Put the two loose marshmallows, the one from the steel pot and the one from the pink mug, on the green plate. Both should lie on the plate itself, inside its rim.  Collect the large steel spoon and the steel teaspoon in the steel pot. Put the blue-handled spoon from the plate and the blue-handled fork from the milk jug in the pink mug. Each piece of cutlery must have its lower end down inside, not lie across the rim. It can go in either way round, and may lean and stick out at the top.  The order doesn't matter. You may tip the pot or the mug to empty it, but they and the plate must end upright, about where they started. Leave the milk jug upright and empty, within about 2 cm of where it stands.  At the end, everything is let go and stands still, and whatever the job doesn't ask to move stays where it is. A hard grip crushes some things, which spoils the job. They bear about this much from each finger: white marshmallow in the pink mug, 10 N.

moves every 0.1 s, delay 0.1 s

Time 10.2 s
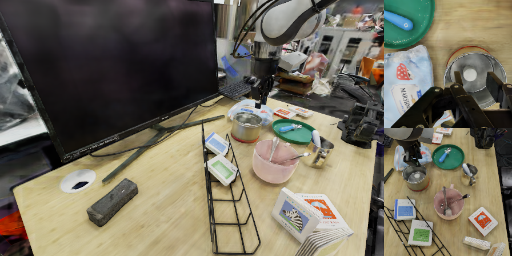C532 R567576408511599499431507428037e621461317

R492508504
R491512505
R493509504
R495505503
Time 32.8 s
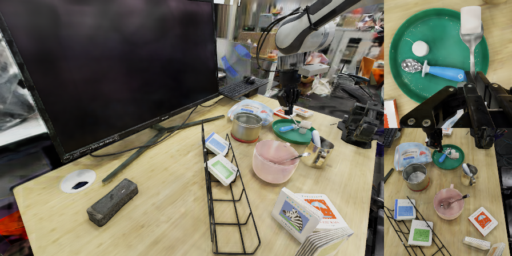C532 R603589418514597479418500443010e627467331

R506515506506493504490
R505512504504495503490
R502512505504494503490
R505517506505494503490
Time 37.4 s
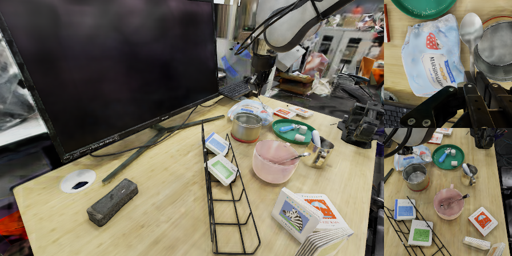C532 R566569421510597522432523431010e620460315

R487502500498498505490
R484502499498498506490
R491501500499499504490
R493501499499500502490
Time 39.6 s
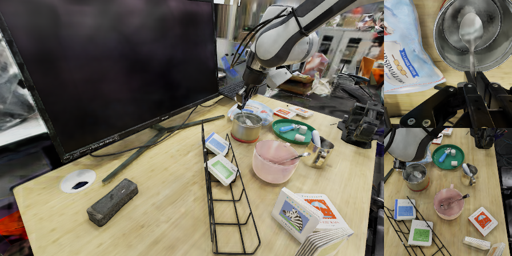C532 R552583419487598518432504427010e618464320

R500505499500500501490
R499507498
R500509499
R500507499
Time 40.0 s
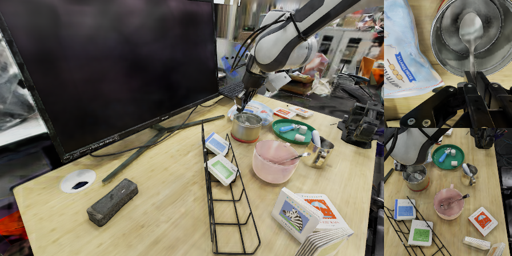C532 R552586419486597518432503427010e618465321

R500505499
R500503499500500501523
R500502499500500501523
R501501500500500501523
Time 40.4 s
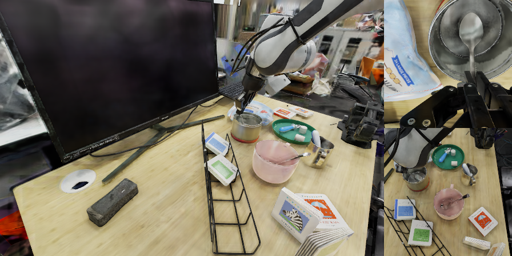C532 R552588419485597518431503427020e617466322

R500501500500500500513
hold
hold
hold
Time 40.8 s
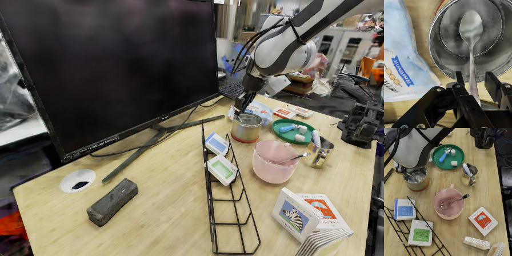C532 R552588418485597518432502427033e618465322

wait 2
R502491498
R503481496
R508471485498499499500
R512470477497498498500
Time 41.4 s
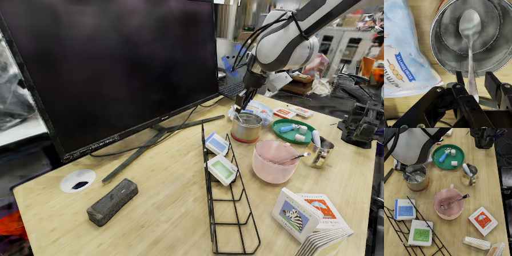C532 R553583417485597517432502427033e619463320

R514476472498498498500
R514483471498498498500
R515489468498498498500
R515489469498498498500
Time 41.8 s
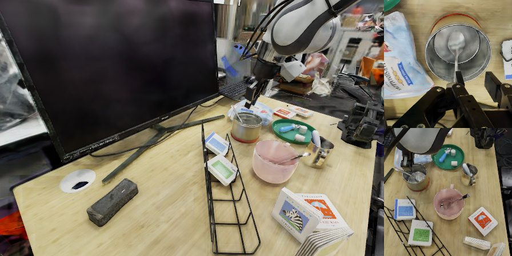C532 R558574406487598513434502425033e626455311

R516490468498499498500
R516492467497499497500
R515493467498498497500
R515493467498498498500
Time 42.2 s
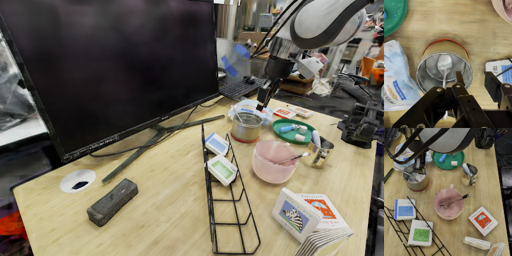C532 R565570392491599509436501423033e634449302

R516494467498498498500
R516494467498498498500
R515495467498499498500
R515497466498499498500
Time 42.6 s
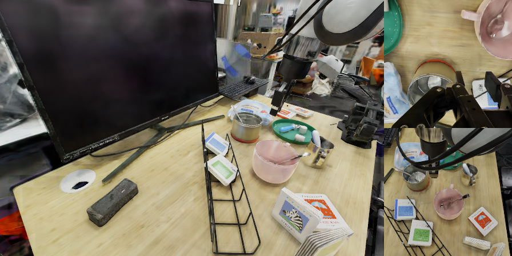C532 R570568380493600506438501421033e641445296

R515499467498498498500
R515500467498498498500
R515503466498498498500
R515505467498499498500
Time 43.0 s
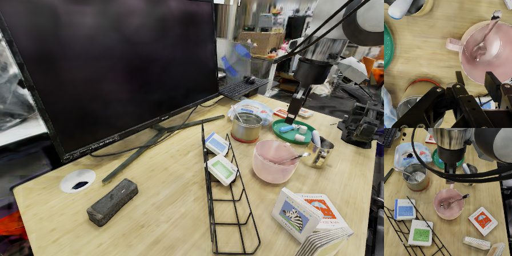C532 R577568367496600503440500420033e648443288

R513508471498499498500
R511508476
R506504487
R505505489500499499500
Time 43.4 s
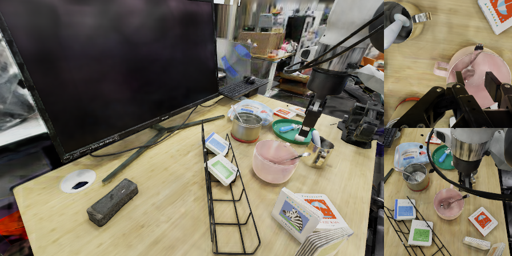C532 R581571356499600500441500419033e653442284

R505506489
R505508488
R503504493
R503504495500500500500
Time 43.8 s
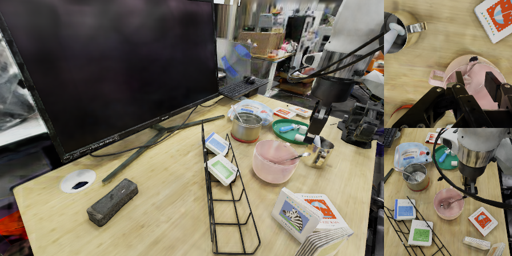C532 R583573352500600500442500419033e654442282

R502505495
R502506494499499499500
R501506495
R500506497
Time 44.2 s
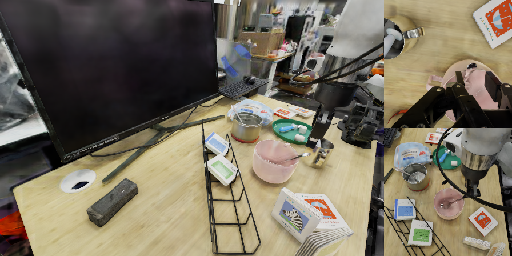C532 R584575350501600499442500418033e654442282

R500507497
R500505498
R500502499
hold
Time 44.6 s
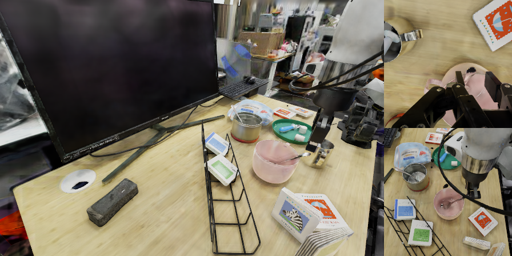C532 R585577349501600499443500418033e653442283

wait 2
R500507499
R499513499500501500500
R499516500
R498510500
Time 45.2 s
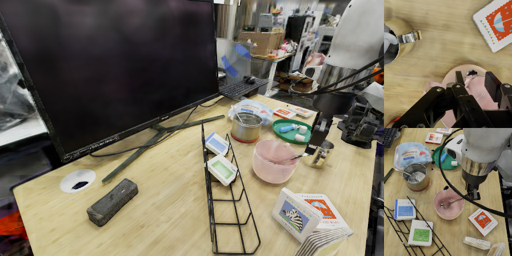C532 R585581349501600499442500418033e651442284

R499506499
R499506499
R499508499
R498508500
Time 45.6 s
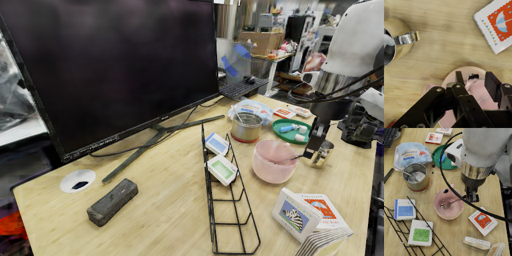C532 R585584349501600499442500419033e649443286

R499507499
R499508499
R499505499
R499502500
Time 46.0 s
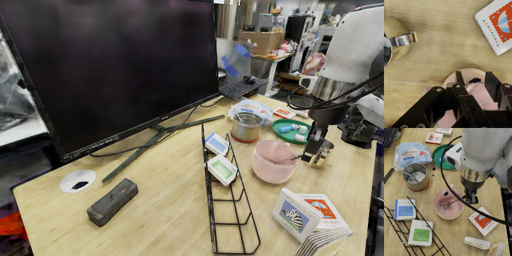C532 R585586349501600499442500419033e647443288

hold
hold
hold
R500500500500501500466
R500500500500501500466
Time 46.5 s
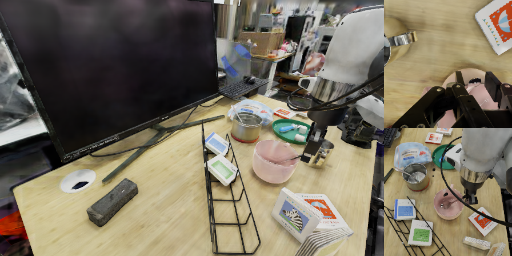C532 R584587349501600499442500419030e647443288

R500500500500500500470
R500500500500500500480
R500500500500500500485
R500500500500500500485
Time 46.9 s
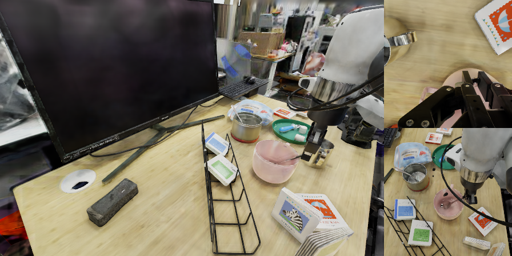C532 R584587349501600499442500419015e647443288

R500500500500500500485
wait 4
R501494499
R501488498
R503476498500499500490
R504469498499498500490
R505460501498497500490
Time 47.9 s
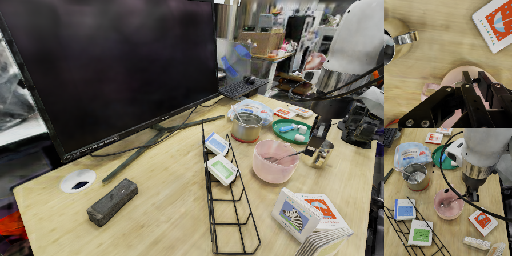C532 R585580348501600499442500418015e652442284

R505456504497496501490
R504460513497497501490
R503466520498498500490
R499478529
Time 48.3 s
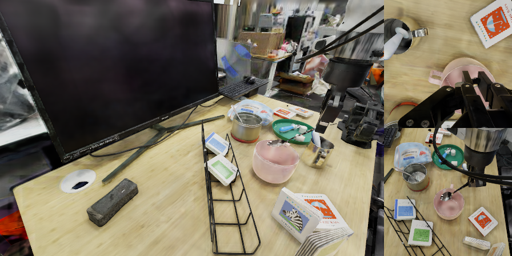C532 R586563352500600496446496416015e660442278

R497485532501500499490
R497494535501501499490
R497496535501502499490
R495499536501502499490
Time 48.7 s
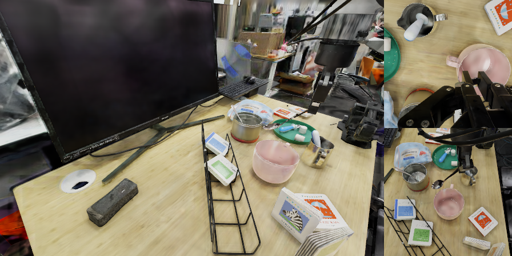C532 R585557367500600497445498417015e655442284

R494502536502501499490
R494506531502501499490
R495507527
R497505515
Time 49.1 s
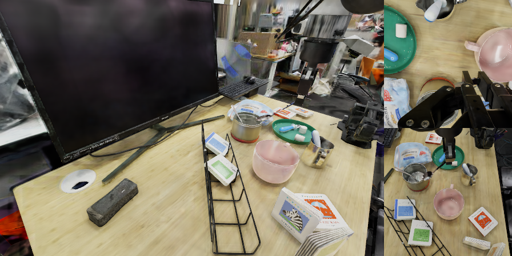C532 R583558378501600499443500418015e648443290

R497504513500501500490
R496505512501501500490
R496506515
R497505510
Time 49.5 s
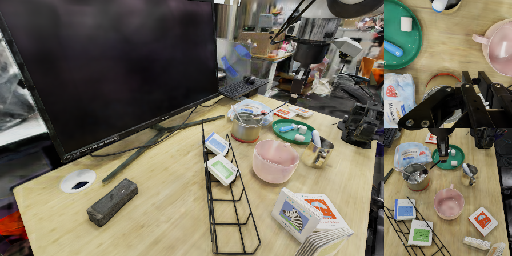C532 R582560383501600500442501418015e645444294

R498503508500501499490
R498502507
R498505507
R499505507
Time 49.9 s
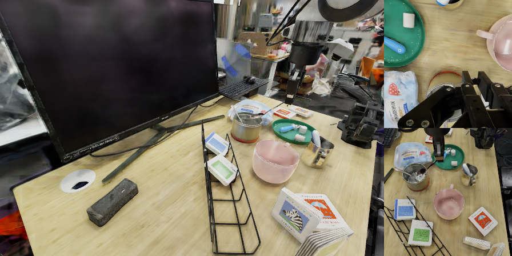C532 R581561386502600500442501419015e642445297

R499504507
R498504508
R498503505
R499502503
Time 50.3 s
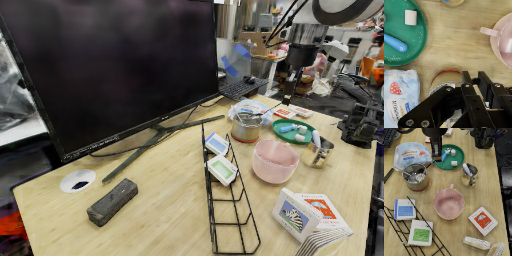C532 R580562389502600500441501419015e640446298

R500500501
hold
R495510507
R491518512499499499490
R491519513
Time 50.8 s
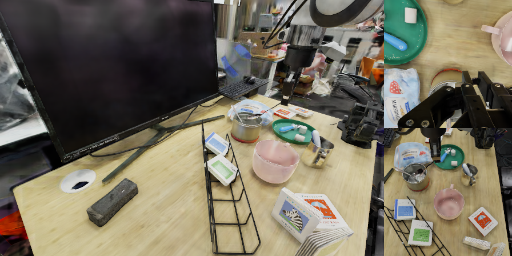C532 R579566391503600499442501419015e638447301

R492515510
R495509505
R496512504
R496510504
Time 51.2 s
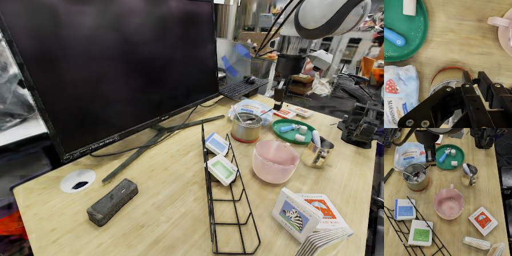C532 R576571393503600499442501418015e633450305

R496508503
R497505502499500500490
R497508502
R497508503
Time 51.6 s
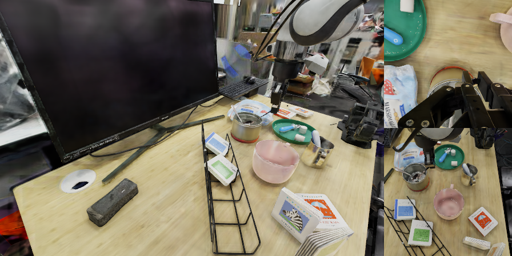C532 R575574394503600498442501418015e631451307

R497507502
R498506502
R499505502500499500525
R499503502500499500525
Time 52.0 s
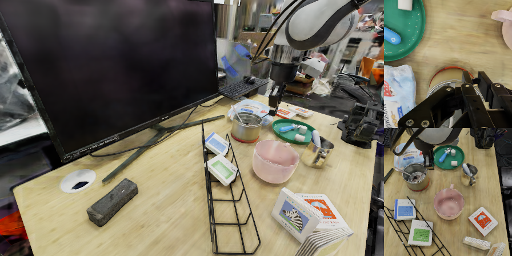C532 R575576395504600498442500418015e630452308

R499501501500500500525
R499501500500500500516
R500501500500500500506
hold
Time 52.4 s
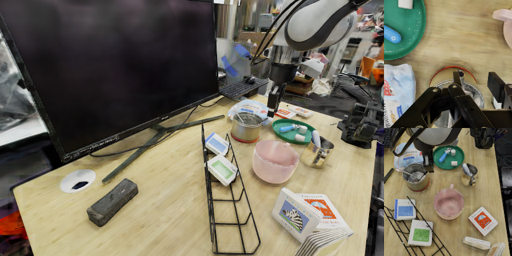C532 R574576395504600498443500418040e630452308

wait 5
R500498500
R500496500
R502486499
R505477497500502500500
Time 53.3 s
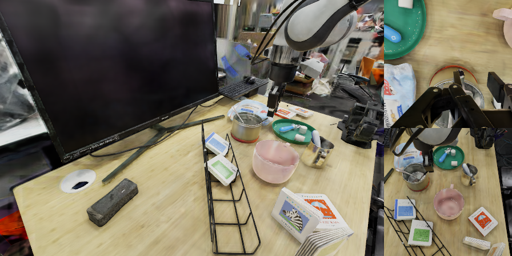C532 R574576395503600498443500418040e630452308

R515472492501505501500
R525473488501508501500
R532483484502509502500
R532489484502509502500
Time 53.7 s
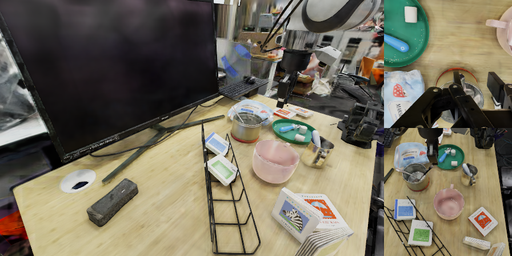C532 R583564391501600499434500425040e639447300

R532499483503508502500
R532503484503508502500
R531507484502509502500
R531510485502508502500
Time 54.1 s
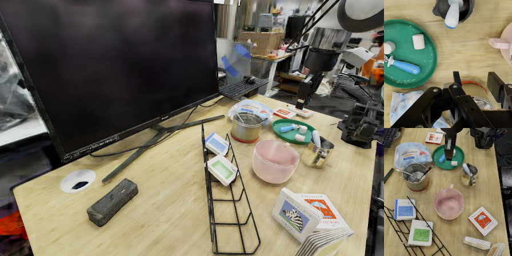C532 R594565386498600502426500433040e648444293

R526512488502506501500
R521513489502505501500
R511507493501503500500
R509507496501503501500
